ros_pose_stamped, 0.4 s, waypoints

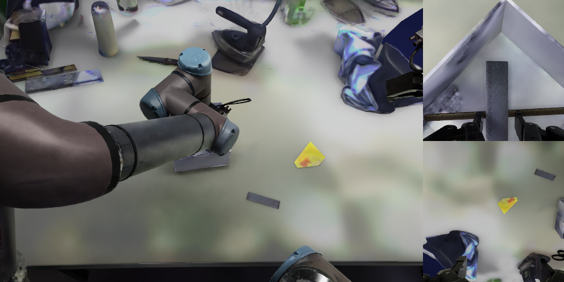R 373 -360 425, 49 -2 -87, 1 100 -2, 87. L 544 31 27, 0 1 -100, -77 64 1, 44. Camera -1 6 856, 54 -2 -84, -1 -100 2
right_pose: {position: {x: 0.3727, y: -0.3605, z: 0.4247}, orientation: {x: 0.001, y: 0.967, z: -0.009, w: 0.254}}
right_gripper: {position: 0.0871}
left_pose: {position: {x: 0.5440, y: 0.0314, z: 0.0271}, orientation: {x: -0.424, y: 0.906, z: 0.003, w: 0.001}}
left_gripper: {position: 0.0437}

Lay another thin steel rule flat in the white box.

left_pose: {position: {x: 0.5332, y: 0.0652, z: 0.1316}, orientation: {x: -0.424, y: 0.906, z: 0.003, w: 0.001}}
left_gripper: {position: 0.0836}
